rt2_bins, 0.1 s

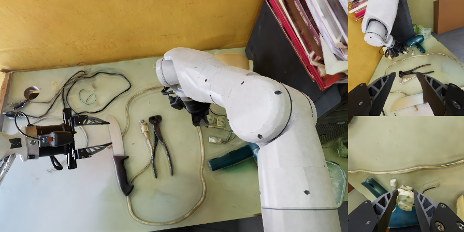R 431 -110 55, -21 -43 -88, 98 -6 -21, 33. L 307 182 201, 35 -80 -49, -92 -20 -33, 50. Camera 112 -20 799, 40 4 -91, 9 -100 0

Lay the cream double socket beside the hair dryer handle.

0 128 128 123 128 128 128 255 128 128 128 128 128 128 99
